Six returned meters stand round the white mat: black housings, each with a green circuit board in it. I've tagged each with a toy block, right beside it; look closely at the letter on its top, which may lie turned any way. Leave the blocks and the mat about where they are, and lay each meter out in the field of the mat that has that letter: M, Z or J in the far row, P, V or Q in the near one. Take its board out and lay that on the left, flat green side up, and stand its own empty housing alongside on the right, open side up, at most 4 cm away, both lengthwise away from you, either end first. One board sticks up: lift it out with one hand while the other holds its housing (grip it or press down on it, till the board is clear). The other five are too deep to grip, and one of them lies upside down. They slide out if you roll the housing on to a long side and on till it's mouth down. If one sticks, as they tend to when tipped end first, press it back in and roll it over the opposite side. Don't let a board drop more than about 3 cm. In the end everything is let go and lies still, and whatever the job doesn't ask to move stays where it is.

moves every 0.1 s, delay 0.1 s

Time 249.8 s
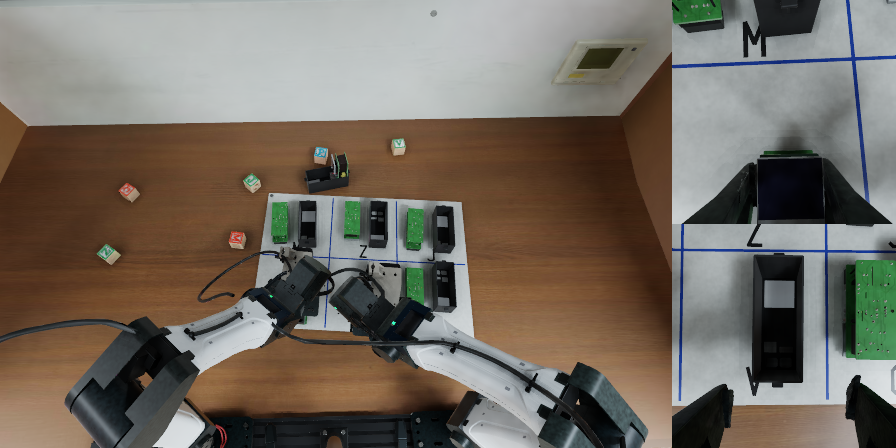C564 R518705306502588547600501493069 L479722322505585552600499491035

R494476500502502504500 L498502496
R495484502502501503500 L499493498499500500490
R496489503 L501472500500500499490
R496490503 L504451503501500497490
R496490503501500503500 L509440510504500488490
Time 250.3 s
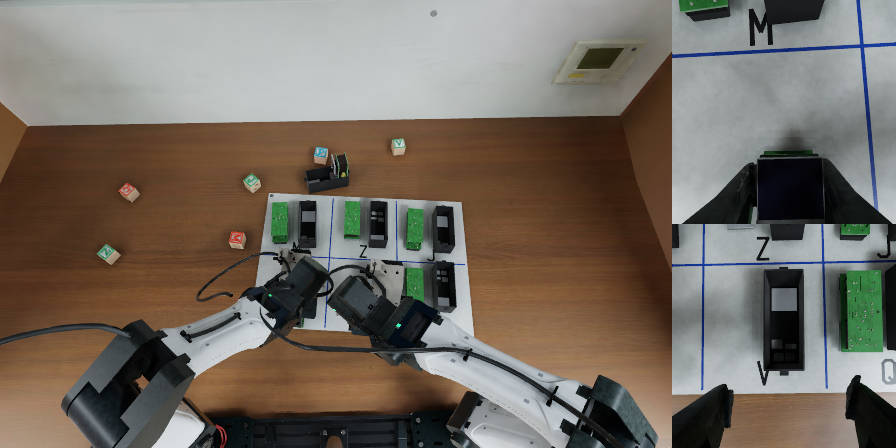C564 R518702305502588548600503492069 L476718318502588547600502491035

R495490503500500505500 L516433521507499480490
R493490506500500512500 L516447522504499471490
R491491508500500519500 L517461521501499464490
R490491510500499528525 L521466523501500457490
R490495508498497533525 L524466519500501453490
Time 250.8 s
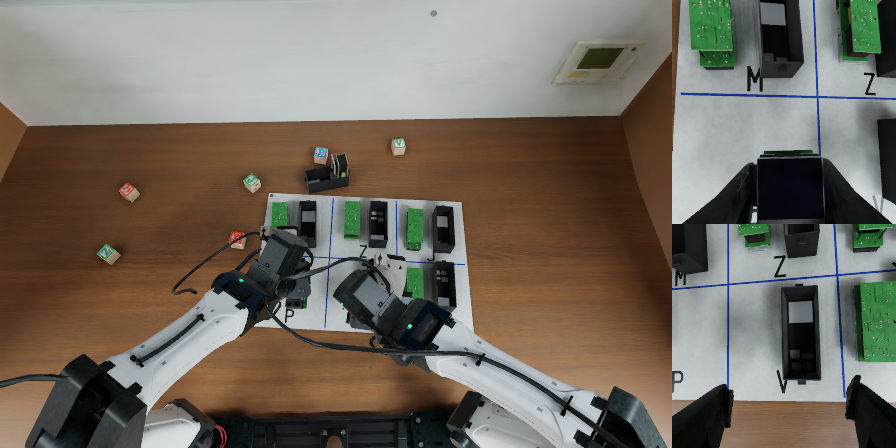C564 R515698309486583553597523489082 L479703329528580553595470496035

R486492508498495537512 L525469514498503451490
R482490506498493540500 L526471511496504450490
R479488505498492541500 L526471510495504450490
R478486503497491543500 L526477508492505450490
R477486502497491543500 L523481506490506452490
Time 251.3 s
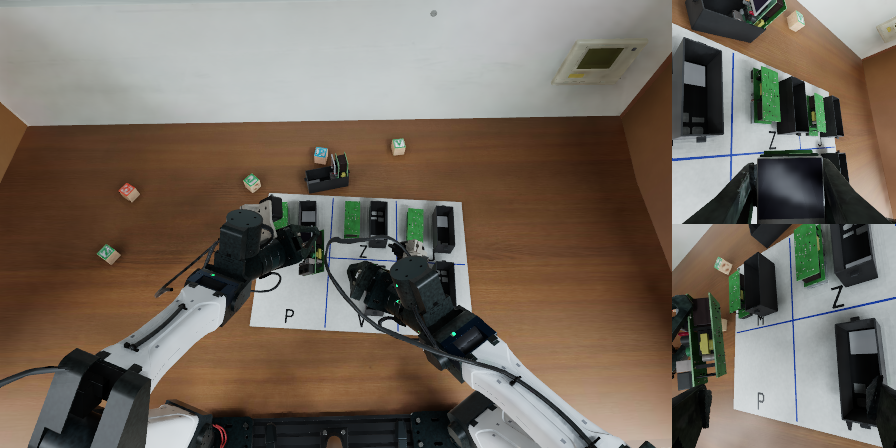C564 R511691318448558562571570494093 L487690341568543559559420491035

R478486500496491543500 L521482506488506453490
R480489499494491540500 L517485505487506457490
R483495499492491537500 L515489505485506462490
R484499500491492533500 L510496503485505472490
R484502501490492529500 L506499502486504480490
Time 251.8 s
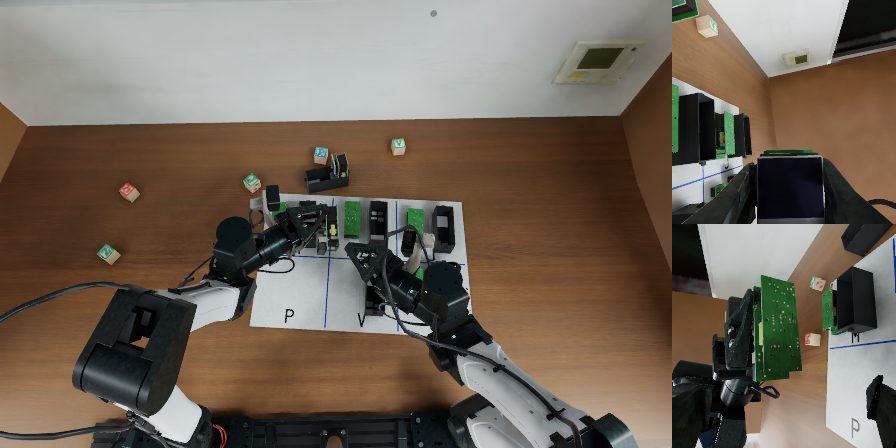C564 R504681324423513563522597508093 L493682346583504556510401491035

R480505507489494522500 L504498500490503488490
R475507512489495516500 L504497499494503493490
R470506517491496509500 L503496498497502496490
R466498523495497505500 L503496499499502498490
R474492522499499503500 L503496499
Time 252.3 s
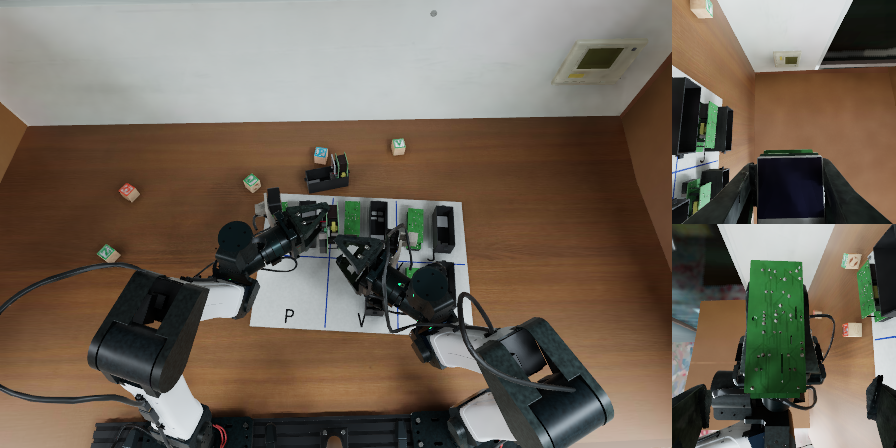C564 R494684329419502558501600498093 L493682347584501555501400500035

R481491517 L502496499
R489494511 L502496499
R493495507 L502496499
R495497506 L503496499
R495497505 L503496499
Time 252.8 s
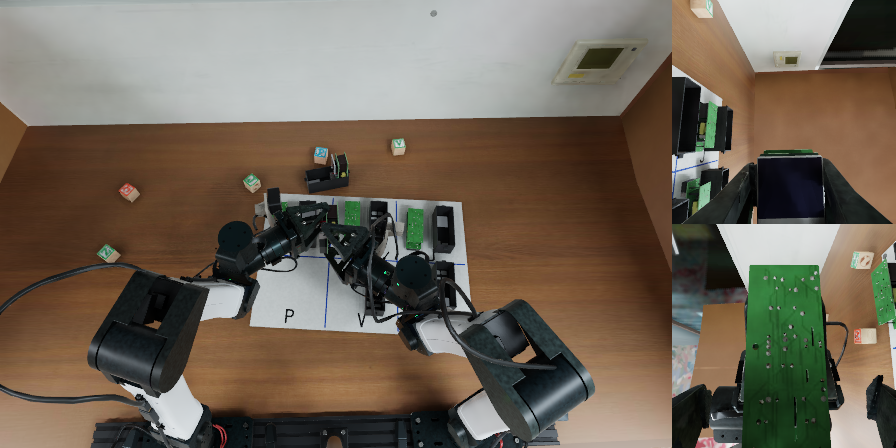C564 R491682332420501559500600498093 L493682346584501555501400500035

R495497504 L502496499
R495496504 L502496499
R495496504 L502496499
R495496504 L502496500
R495496504 L502496500
R495496504 L502496500
R495498503 L502496500
R496500502 L502496500
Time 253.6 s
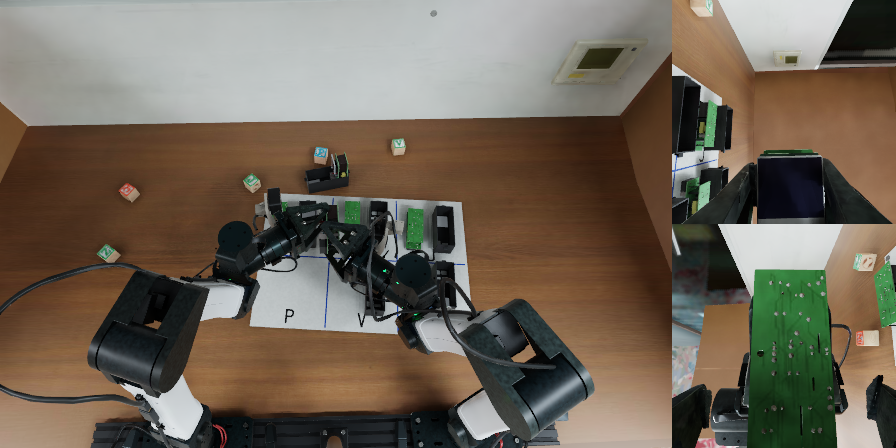C564 R491682333420500560499600498093 L494682346584501554501400501035

R496500502 L501496500
R496499502 L501496500
R496499502 L501496500
R496499502 L501496500
R496499502 L501496500
R496499502 L501496500
R496499502 L501496501
R497499501 L501496501
R498500500 L501496501
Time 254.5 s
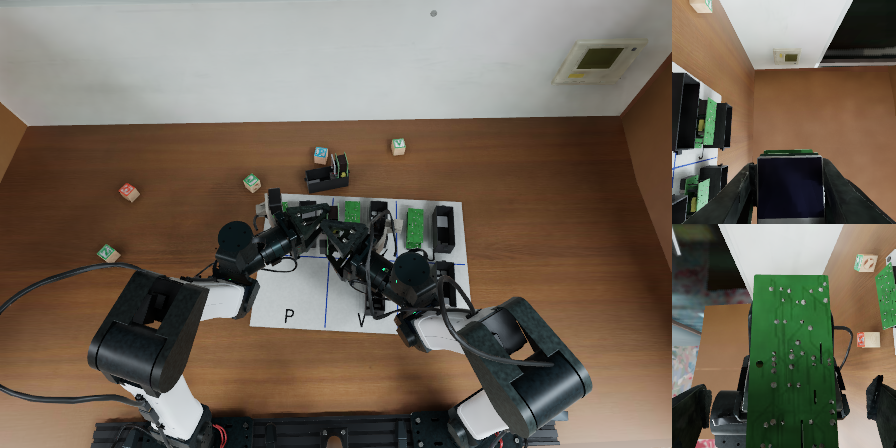C564 R490681333420500560499600498093 L494682346584501554500400501035

L500496501
L500496501
L500496501
L500496501
R499500499501499500460 L500496501
R499500499501499500460 L500496501
R499500499501499500460 L500496501
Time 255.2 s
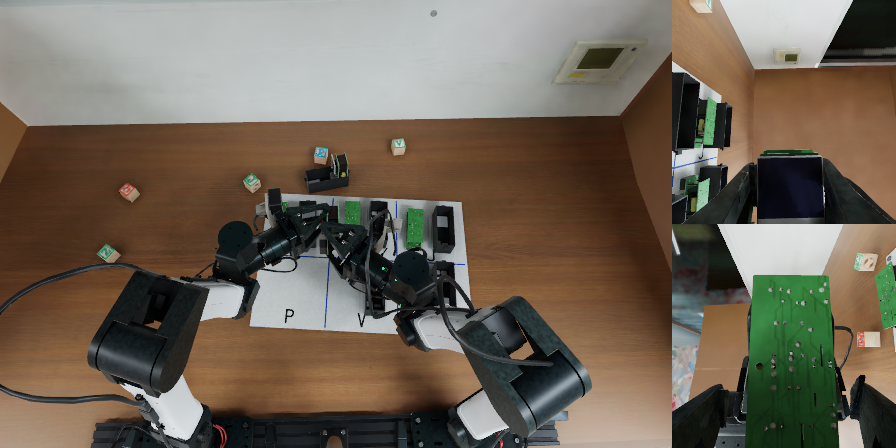C564 R490682334419501559499600498049 L494682346584501554500400501035

R499499499501499500467 L500496501
R500499499501499500478 L500496501
R500499499501499500487 L501496501
R500499499501499500487 L501496501
R500499499501499500487 L500497501
L499496501501500499540
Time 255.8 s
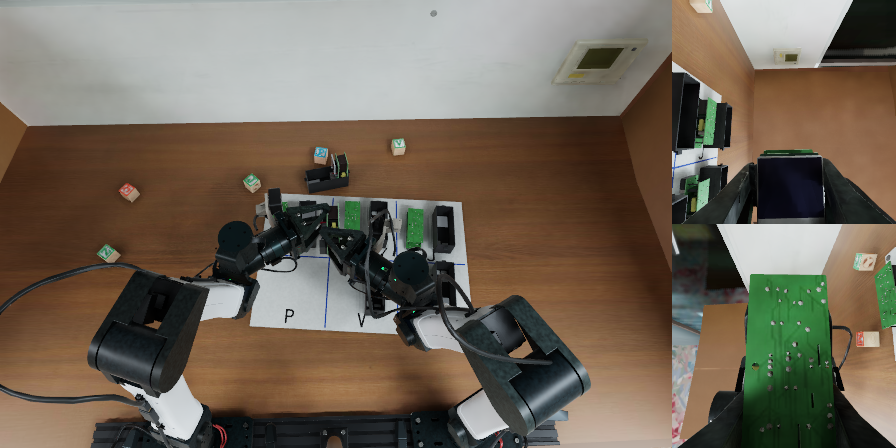C564 R490682334419501559499600498035 L494682346584501554500400501035

L499497501501500499540
R504499497 L495498497500500500531
R508498495 L491502493499500500508
R514500490501501496490 L479504488501501502500
R520503484501502491490 L469508483502502504500
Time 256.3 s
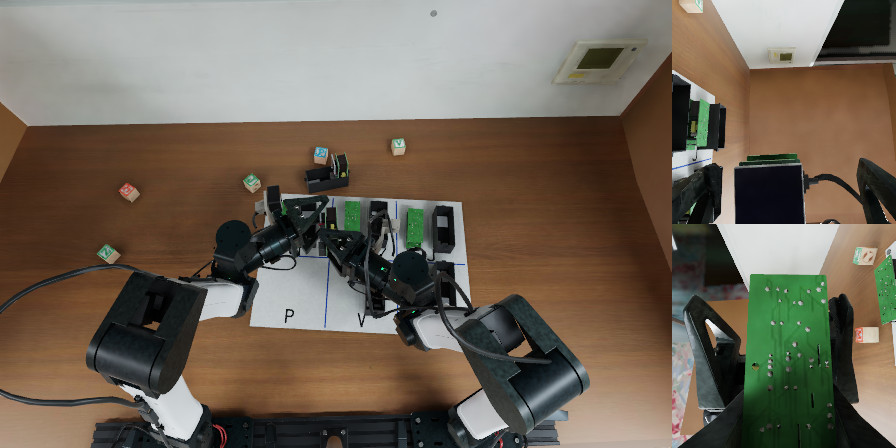C564 R490684331418505557502600495035 L490680346584498554499400498079

R522505483503503482490 L466515487507506510500
R521508484505503475490 L470518493513510515500
R517511487508503467490 L478523505521515521483
R514509491511503462490 L486522517528519525483
R510504496514503458490 L490524523532521527491
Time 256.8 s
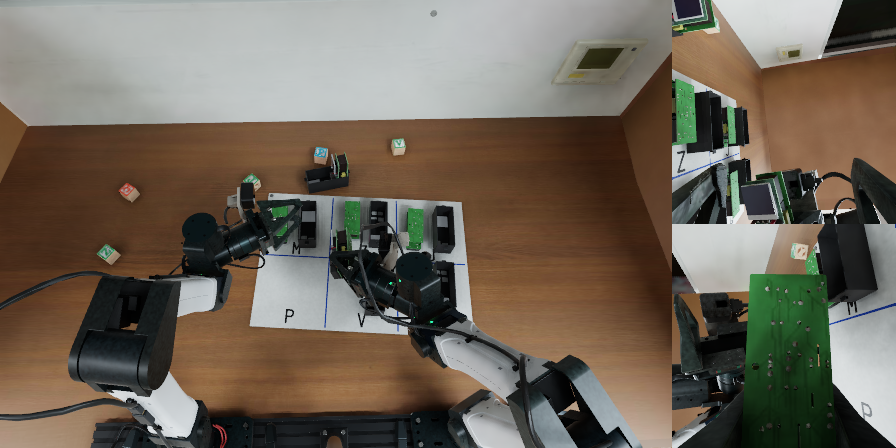C564 R497695322425540553538591485035 L479684350589506546514402485064

R508497501517503457490 L491524521535521527500
R510498504517504456490 L491521520538521526500
R513502505516505455490 L491519521540521525500
R516506506515506454490 L490519523542521524500
R517510506513506452490 L489521526543521524500
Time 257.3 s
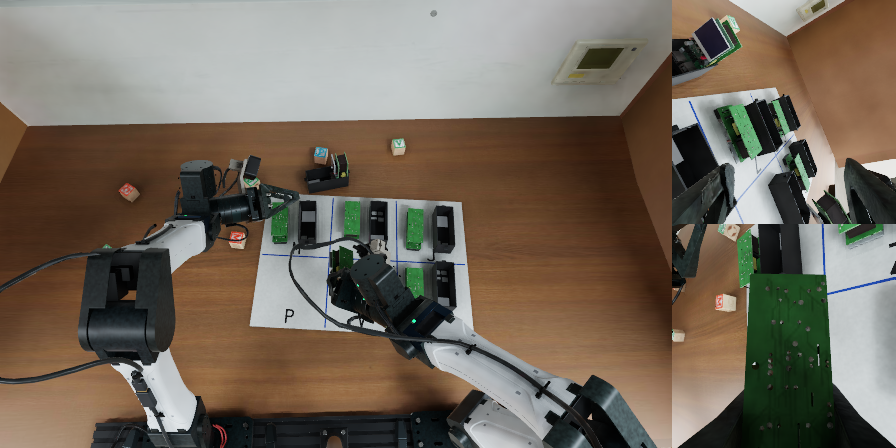C564 R498702315462576552588548494035 L475692362593526525536420451063

R518513507512507455490 L487524529545522525500
R516512508513507459490 L485527532545522526500
R514514509513507470490 L483531536546523528500
R512516510512506478490 L482534538545523530500
R510511510510506487490 L485539537542522529500
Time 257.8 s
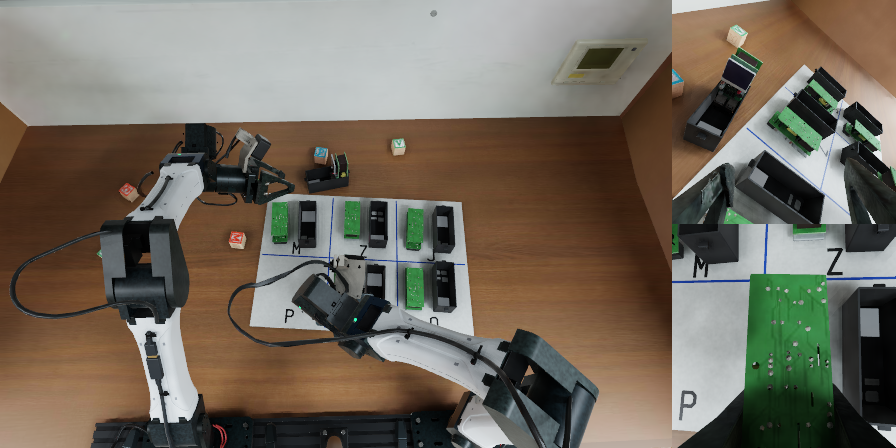C564 R501712313498583555600505496035 L471696374589543517536458416063

R507506510509505494490 L489542533537521528500
R504498509508505498490 L501545524526516522500
R506496507506504498490 L509546518517512517500
R507497504505504498490 L517540508508508510500
R507497504505503498490 L520534502502506506500
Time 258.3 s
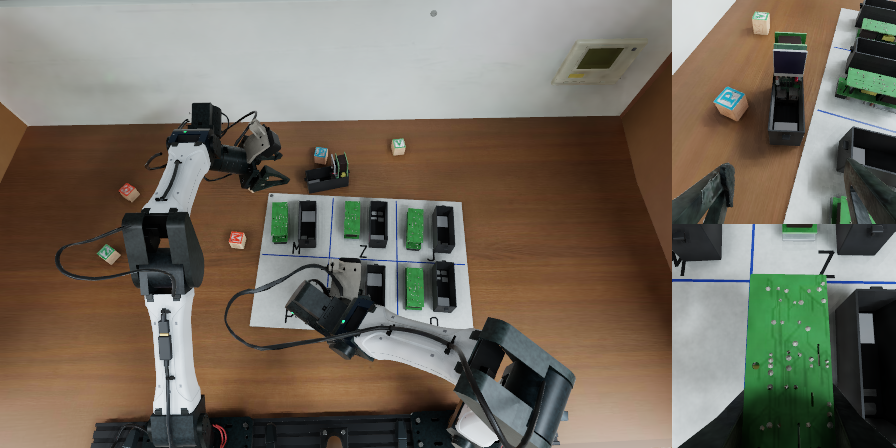C564 R501715315502582558600502494035 L469706387579557521526501403063

R507497504505503498490 L514526497499504503500
R507497504505503498490 L508522496497503502500
R507497504505503498490 L505520496497502501500
R507497504505503498490 L505520496497502501500
R507498502504503498490 L505520494496502501500
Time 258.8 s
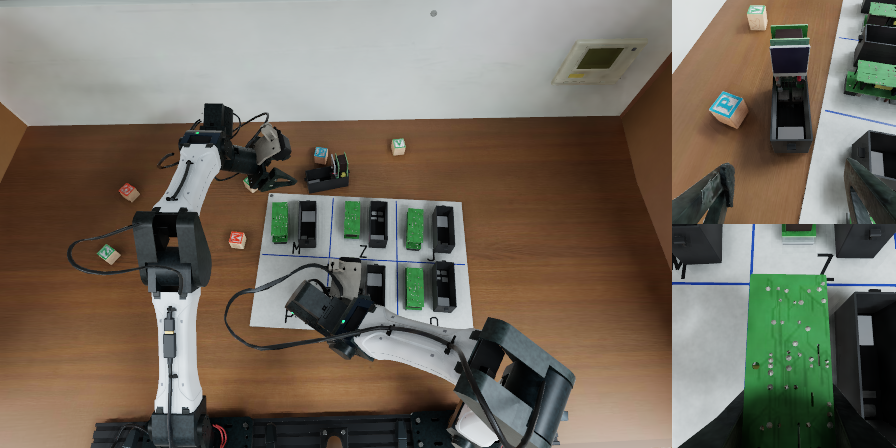C564 R502714316503580560600501493035 L472707387579558521524503403063

R505499501502502498490 L505520494496502501500
R504501500 L505520494496502500500
R503501499 L505519494496502500500
R503501499 L505520494496502500500
R503501499 L505520494496502500500
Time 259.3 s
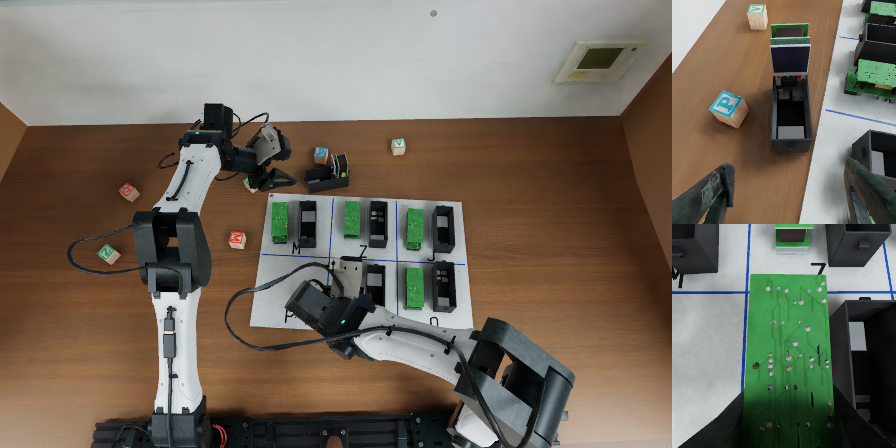C564 R502713316505579561600500492035 L472707387578558522524503403063

R503501499 L505519494496502500500
R503501499 L505520494496502500500
R503501499 L505520494496502500500
R503501498 L505519494496502500500
R502501499 L505519494496502500500
R502501499 L505520494496502500500
R500500500 L500500500500500500500
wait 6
R498499501 L500500500
R498498501
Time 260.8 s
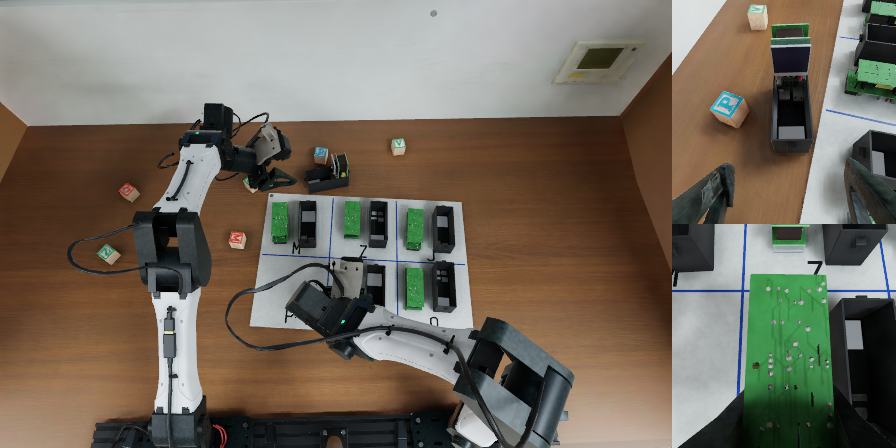C564 R503714316505579561600499492035 L472707388578558522524504403063

R498498501
R498498501 L500503498
R498498501 L500503498
R498498501 L500503498
R498498501 L500503498
R498498501 L500503498
R498498501 L500503498
R498498501 L500503498
R498498501 L500503498
R498498501 L500503499
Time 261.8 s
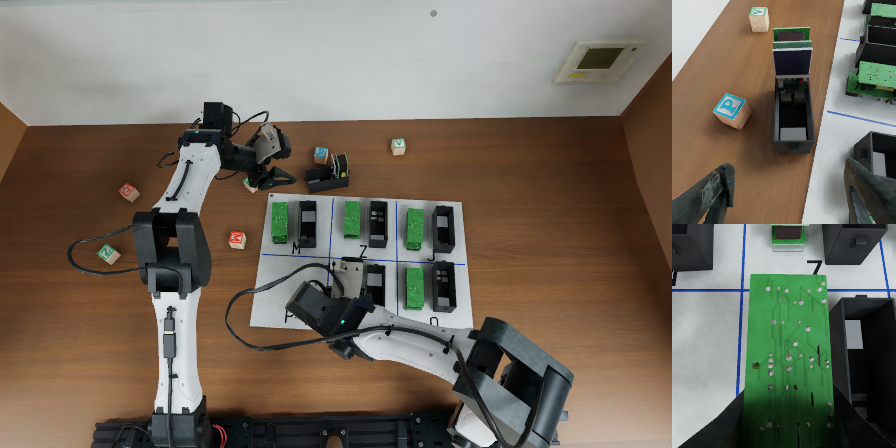C564 R503714316505579561600500492035 L472706388578558522524504403063

R498498501 L500503499
R498499501 L500503499
L500503499
L500503499
L500503499
L500502499
L500502499
L500502500
L500503499
L500502500
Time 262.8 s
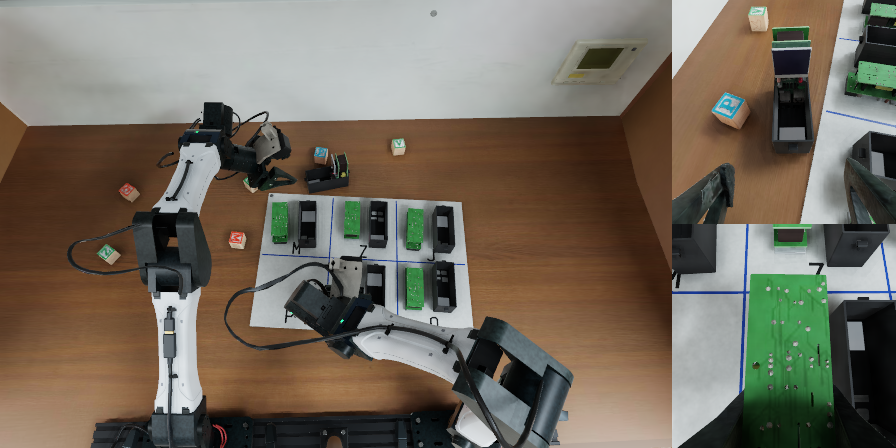C564 R502714316505579561600500492035 L472706387578558522524504403063

L500502500
L500502500
L500502500
L500502500
L500502500
L500502500
L500502500
L500502500
L500502500
L500502500
L500502500
L500502500
R500503500 L504508500
R500506500 L507515501499501500500
R499516500500501500490 L516529502497502500500
R500524499 L526542502495503500500
R503531497 L535545504495503501500
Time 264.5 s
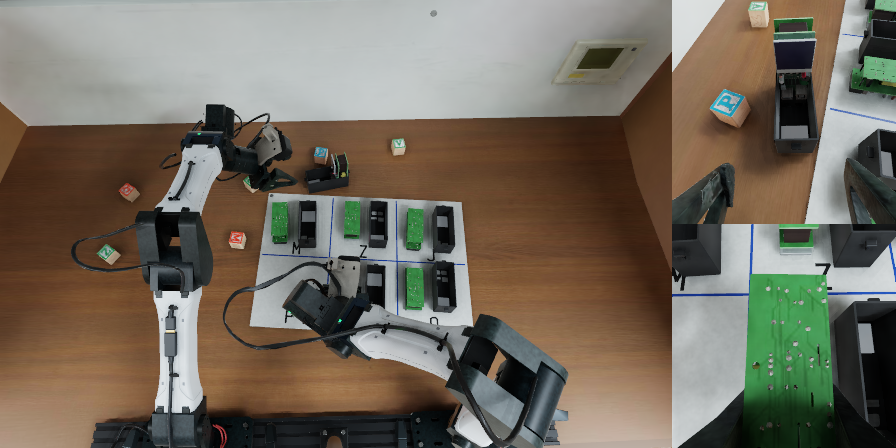C564 R500716317503578562600502492035 L474713389579558520523503403063

R507534495498502498490 L539541506496503501500
R511529494498502497490 L536530508
R512522493498501497490 L531523508
R511513494498501497490 L523520504
R510510494498500497490 L518517501497499500500
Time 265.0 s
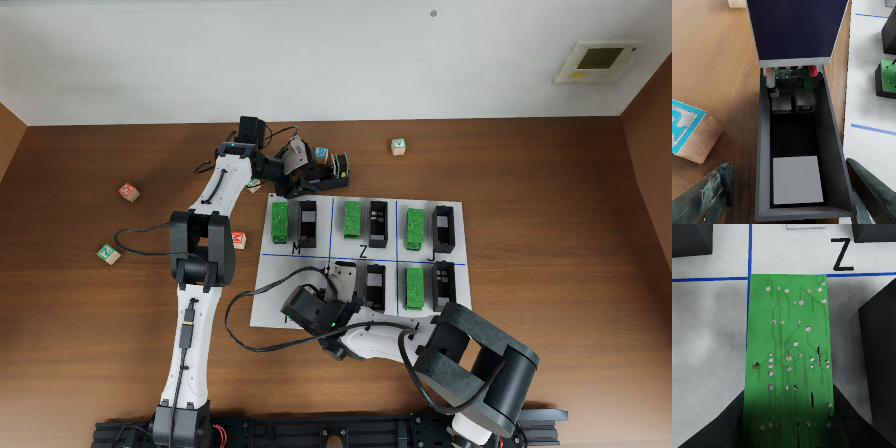C564 R499723318504578562599503490035 L486725391579559516519500402063

R510508494499500497514 L511509501
R510507494499500497514 L508509499
R509502491499500498510 L507508498498500501463
R507497487 L507508498498500501463
R504484477498500500500 L506507499498500501482
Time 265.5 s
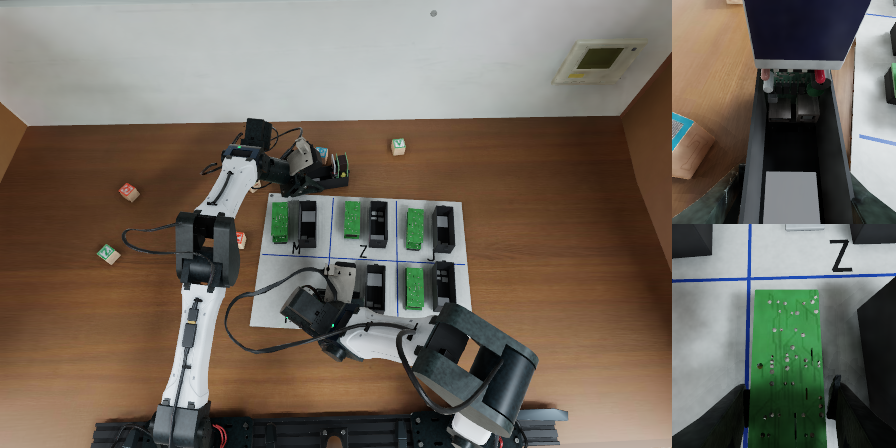C564 R500723316505578562600501491047 L488726392579559517520501402040

R500470470500501503500 L506507498498500501487
R496459469500502508500 L506507498499500501487
R495456471499504511500 L506507498499500500487
R503463483493508515540 L505502495
R510471494487510519540 L503497492
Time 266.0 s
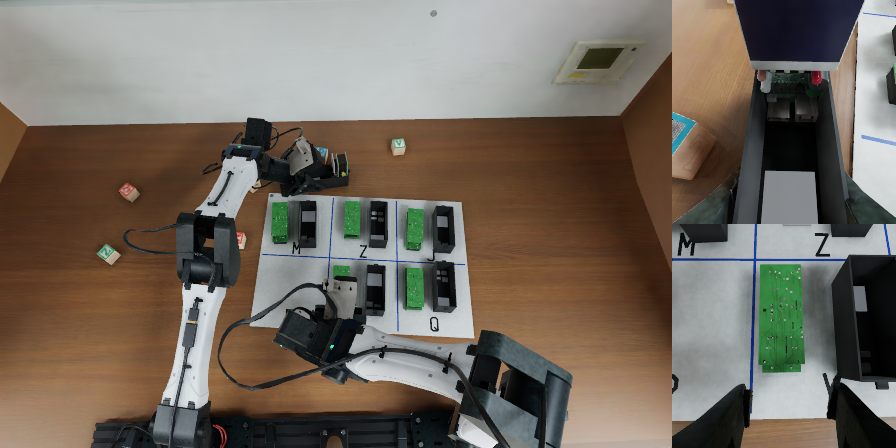C564 R500709305503580560599503490068 L488726392579559517520501402041

R517478509479513525526 L500482484497500501490
R522482520473514529508 L496467478496500501490
R519482523469512533500 L499448472500501500490
R514480520468508536500 L503431471505502499490
R508477518469506539500 L514422465512505498490
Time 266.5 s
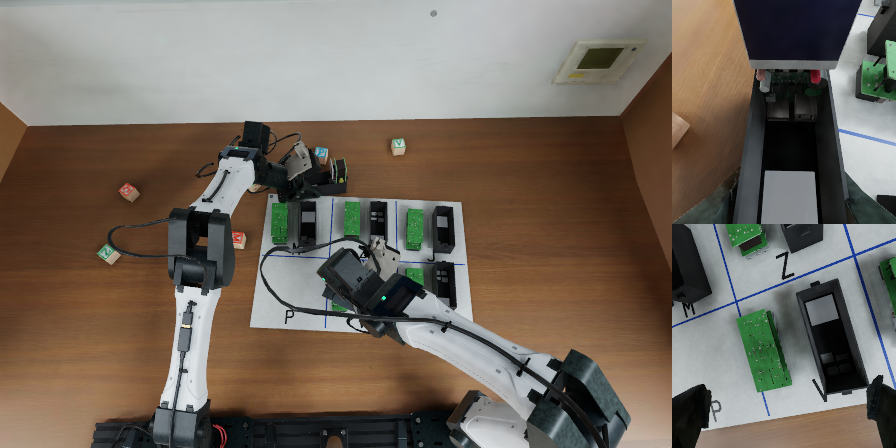C564 R511700316487591539586530459094 L485721383577563513521494403041

R504472518470505541500 L526420459518507498490
R501471519471505543500 L538430446519510499490
R500472520471505544500 L543442435518512499490
R500469521472506545500 L539453436516511500490
R500464524474508545500 L532460442514510500490
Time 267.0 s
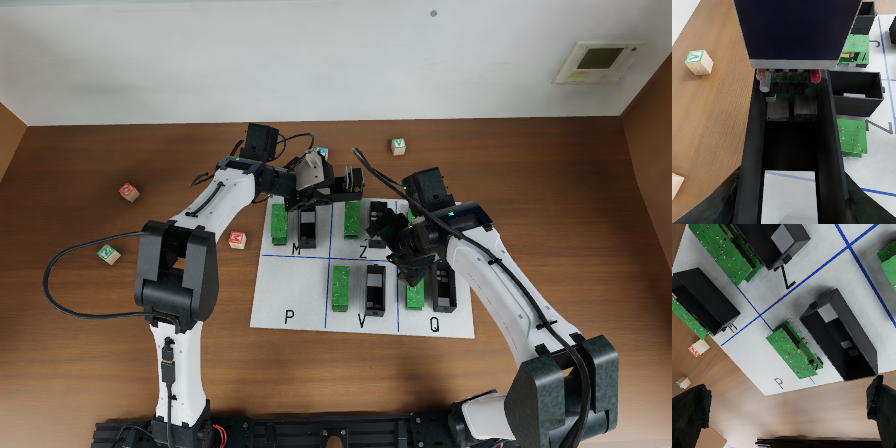C564 R521689330447584511552542426094 L498698361579559518509517402041

R502460527476510546500 L521468458511507500490
R504458530477511546500 L514474471509505500490
R504458531479512545500 L508480483506503499490
R503459533481513543500 L504484489505502499490
R492466528486512537500 L505485490504502498490
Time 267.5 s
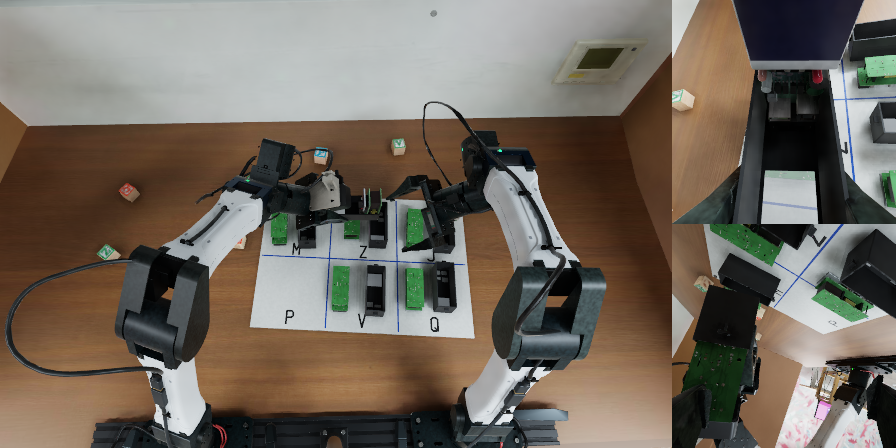C564 R526680341418557501521532408094 L502695354578559518505522403041

R482473523489510532500 L504484491504502498490
R471483513491507524500 L505483492504502497490
R465492507491505518500 L505482492505502497490
R467498495488502513500 L505482492505502497490
R475497487486502511500 L505482491504502497490
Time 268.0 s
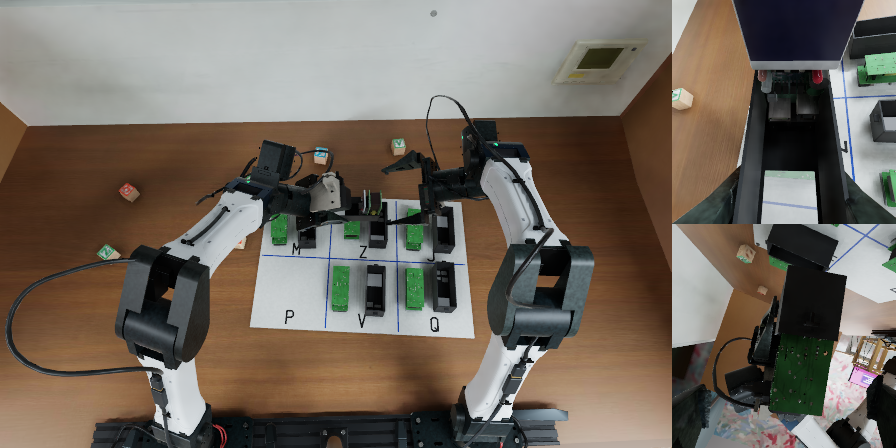C564 R517678351408539507507532406094 L502695354578560518505523403041

R488491488491502509500 L505482492504502497490
R495488488493501508500 L505481492504502497490
R497487488495500508500 L505481492504502497490
R497487489497499507500 L505481492504502497490
R497488489498499507500 L505481492504502497490
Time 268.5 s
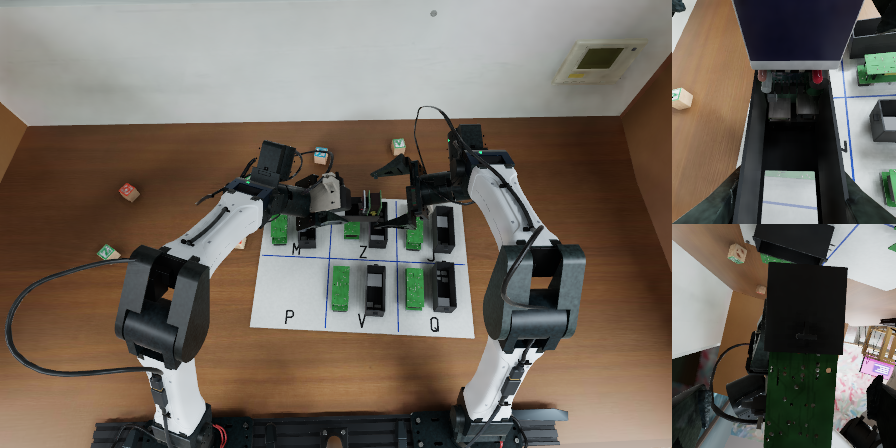C564 R515679351408538507503526403094 L502695353578560518505523403041

R497488489499499507500 L505481492504502497490
R497488489499498507500 L505483493503502497490
R497488489499498507500 L503490495502502498490
R497488489499498507500 L502498496
R497488490500498507500 L501501497
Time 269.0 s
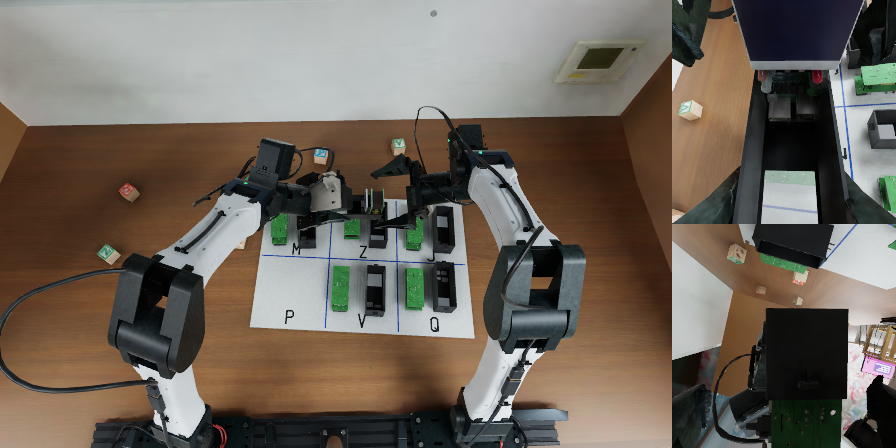C564 R515679351408538507503525403094 L503690352579557520504527404041

R497488490500498507500 L501501497
R497488490500498507500 L501501498
R497488490500498507500 L501501498
R497488490499498507500 L501501498
R497488490499498507500 L501501498
R497488490500498507500 L501501498
R497487491500498507500 L501501498
R497487490500498507500 L501501498
R497487491500498507500
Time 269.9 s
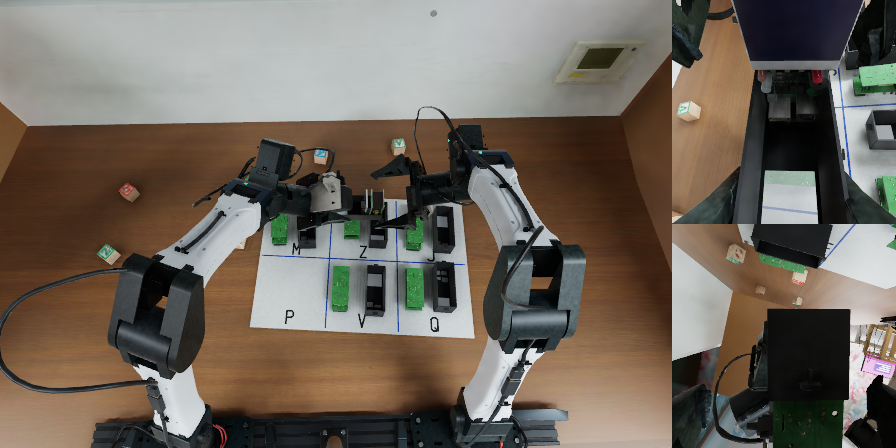C564 R515679351408538507503525403094 L503690352580557519504526404041

R497487491501498507500
R497487491501498507500
R497488491500498507500
R496487489500499505500
R494486489501500503500
R492485486501501499500
R491486484500502494500
R492489484499503494500
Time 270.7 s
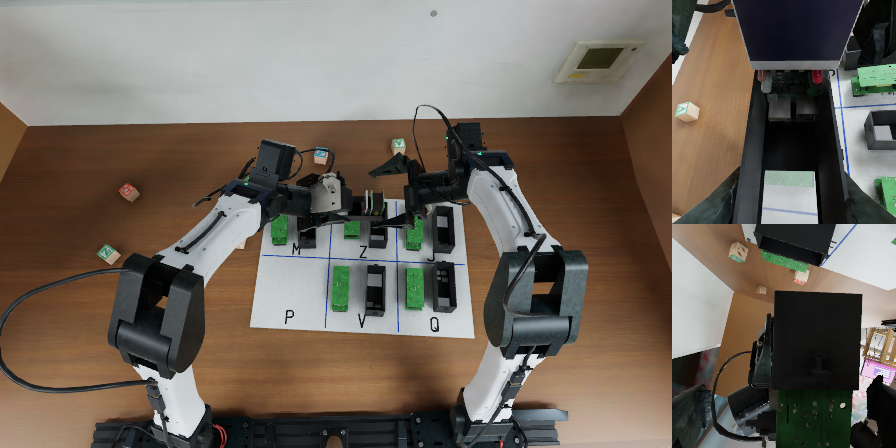C564 R512676349410543509504528404094 L503691351580557518504526404041

R494493487498503495500
R498497489497502498500
R499500490497501500500
R499499490497500502500
R499497489498499503500
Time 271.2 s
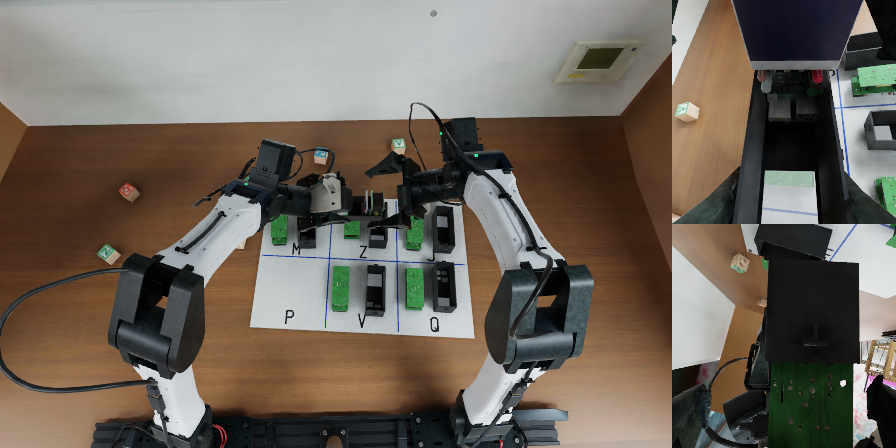C564 R512675349414549512502527404094 L503691351580557518504526404041

R498496489498498504500
R498496489498498504500
R498496489499498504500
R498496489499498504500
R498496489499498504500
R498496489499498504500
R498496489498498504500
R498496489498498504500
R498495489499498504500
R498496489499498505500
R498496489499497505500
R499496489499497506500
R499496489499497507500
R499496489499497507460
R499496489498497506460
R499497489498497506460
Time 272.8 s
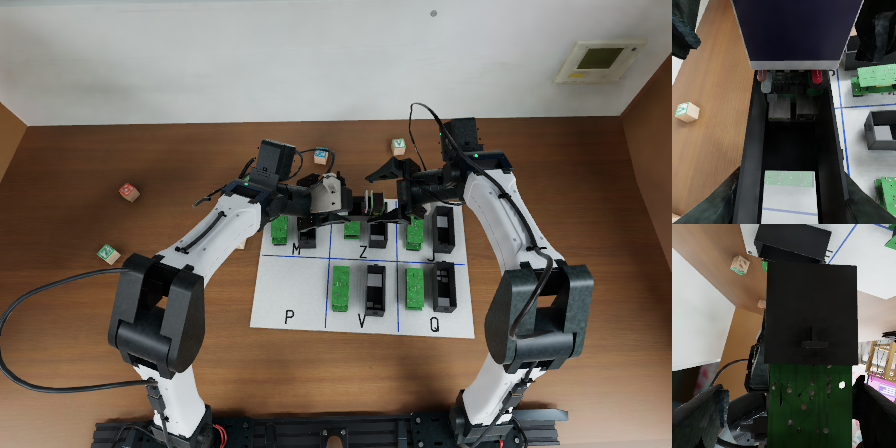C564 R512675349414549512502527404055 L503691351580557518504526404041

R500497490499497506466
R500496491499497506478
R499496492500497506486 L500501498
R499496492500497506486 L500501498
R499496492500497506486 L500501498
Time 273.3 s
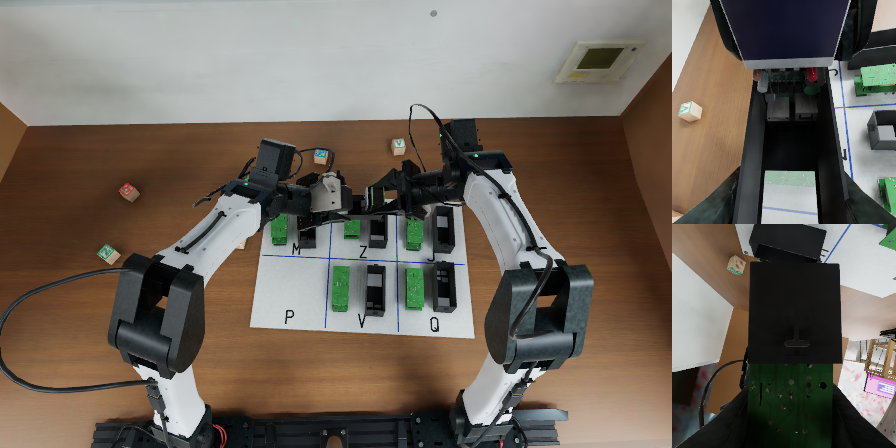C564 R512676348414549511503526403036 L503690352580557520504527404041

R499494492500497506490 L500500498
R499492492500497506490 L500501498
R499485490500498506490
R500479489500498506490
R500468486500498506490
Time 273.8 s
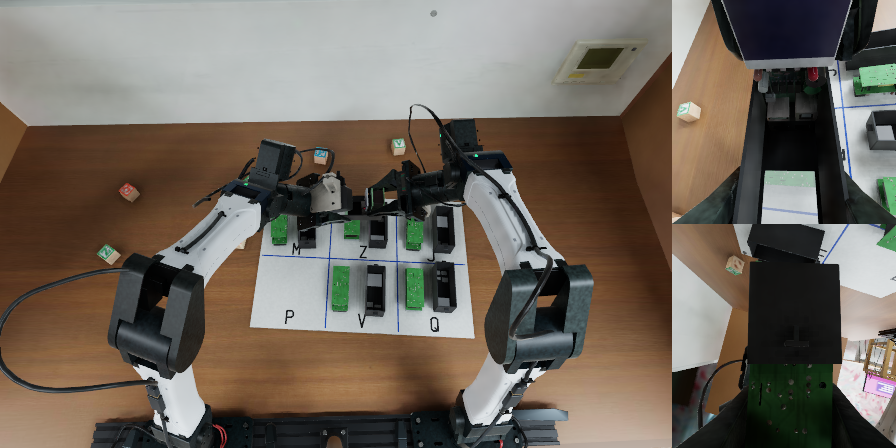C564 R512676347414550510503525403036 L503690352580557519504526404041

R500457485502498507490
R503448484504498507490 L498502502
R506439483505498508490 L496504504501497504490
R508434483507497510490 L495508506502497505490
R512432484508497511490 L492514509502496507490
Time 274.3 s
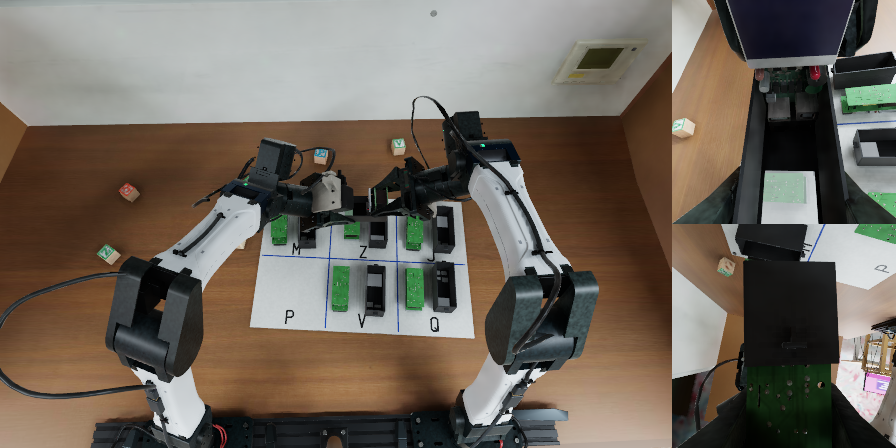C564 R514669344417555506505518402035 L506685348585550514502523403041

R511438487509498513490 L489522512503496509490
R509444491510498514490 L485530515504495511490
R505452493509499515490 L480538517503495512490
R503455494509499516490 L479541517503494513490
R502458495508499516490 L477544518503494513490
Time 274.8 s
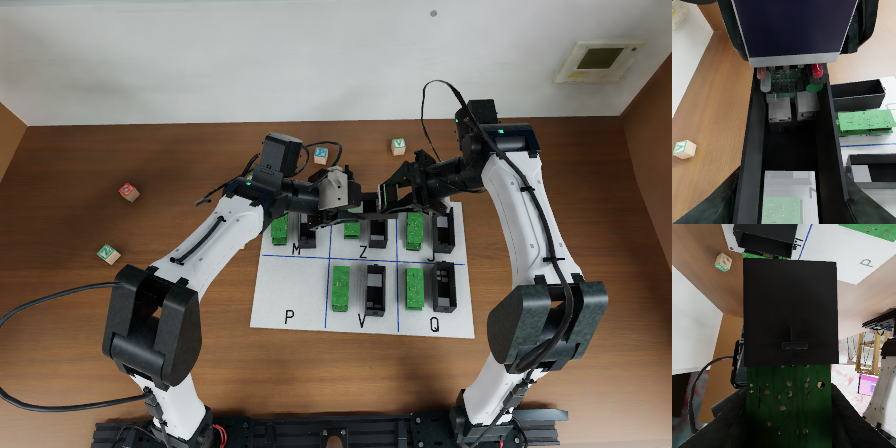C564 R517663341418557505507519402035 L510679346588547512501523403041

R502458495507500516490 L477544518502494513490
R502458495507500516490 L477544518502494513490
R502459495507500516490 L477544518502494514490
R502459495507500516490 L477544518502494514490
R502459495507500516490 L477544518502494513490
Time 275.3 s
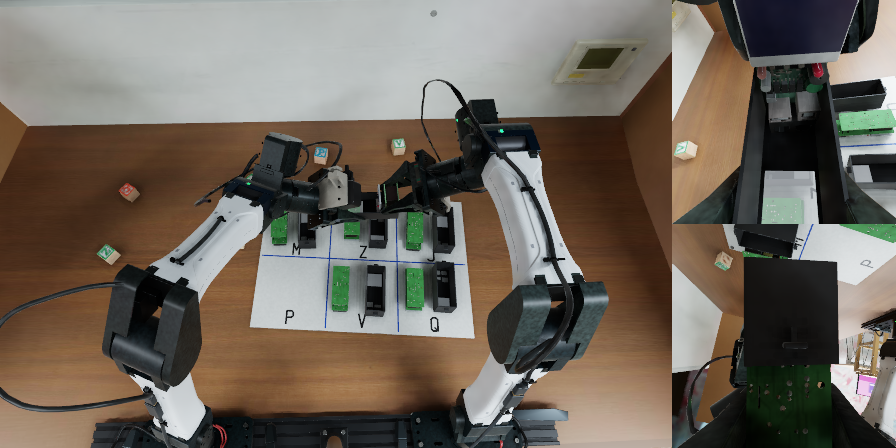C564 R517663341418557505508520402035 L510679346588547512501524403041

R502459495506500516490 L477544518503494513490
R502459495506500516490 L477544518502494513490
R502459496506500516490 L477545517502494514490
R502459496506500516490 L477545518502493514490
R501459496506501516490 L477545518502493514490
R501460496506501516490 L477545518502493514490
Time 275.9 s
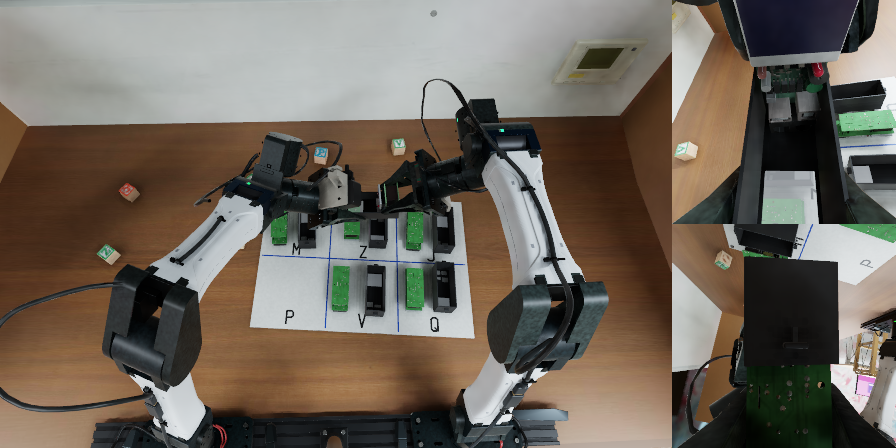C564 R517662341418557505508520402035 L510678346588546512501524403041

R502460495506501516490 L477545518502493514490
R502460495506501516490 L477546518502493514490
R501460495506500516490 L477545518502493514490
R501460495506501516490 L476545518502493514490
R501460496506501516490 L477545518502493514490
R502460495506501516490 L477546517502493514490
R502460494506500516490 L477546518502493514490
R500500500500500500490 L476546518501493514490
R500500500 L476546517502493514490
R501498499 L477545518502493514490
R502497499 L477545517501494513490
R502496498 L478544517502494513490
R502496498 L478544517502494513490
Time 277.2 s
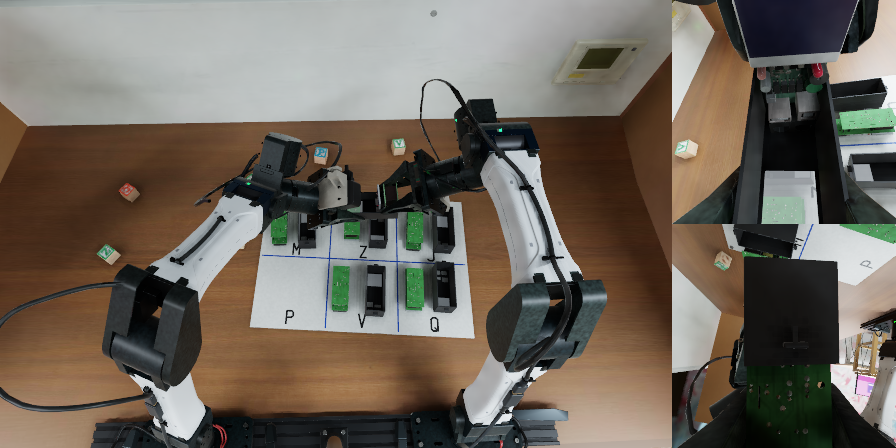C564 R516663342418557505508520402035 L509679347587547513501524403040

R502495498 L484532513501495510490
R503495498 L495511505500498503490
R503495498 L500500500500500500490
R502495498
R502495498 L497502503
R502495498 L497502503
R503495498 L497502503
R503495498 L497502503
R502496498 L497502503
R502495498 L497502503
R502496498 L497502503
R503496498 L498502502
R503496498 L498502502
R502496498 L499502501
R502496497 L499502501
R502496497 L499502501
R502496498 L499502501
R502496498 L499502501
R503496498 L499502501
R503496498 L499502501
R502496498 L499502501
R502496497 L499502501
R502497498 L499502501
R501499500500500500490 L499502501
R500500500 L499502501
hold
hold
R502499500
R502499500
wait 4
R501499499 L499502499
R500499498500501501490 L499502498499499500490
R500499497 L500502497
R500499497500503501490 L501501496499497500490
R500499497501503502490 L501501495498497500490
R500496495501504502490 L501500494497497499490
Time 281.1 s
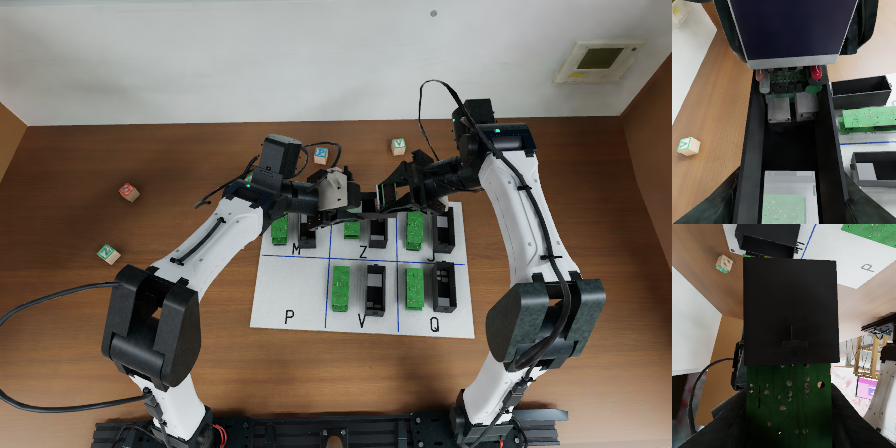C564 R516665342419558505508520402035 L509681347586548515503525403040

R501491493501504502490 L502498495497497498490
R501487492502503502490 L503497496497497498490
R500481492502502503490 L503503497495498498490
R499476492503501503490 L503511498493498499490
R498474492503501503490 L504514498493498500490
